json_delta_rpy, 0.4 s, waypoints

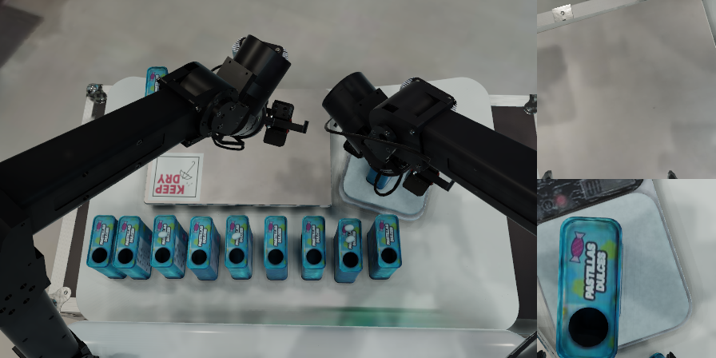R 307 -148 161, 32 -24 -92, -58 -81 1, 55. L 366 60 171, 43 -10 -90, -25 -97 -2, 51. Camera 0 1 872, 36 5 -93, 3 -100 -4

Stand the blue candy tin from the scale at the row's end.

{"right": {"position": {"x": 12.0, "y": 6.2, "z": -9.5}, "rotation": {"roll": -0.6, "pitch": -0.3, "yaw": -2.4}, "grip": 0.62}, "left": {"position": {"x": 48.0, "y": 107.2, "z": -25.0}, "rotation": {"roll": -0.9, "pitch": -1.1, "yaw": 14.4}}}
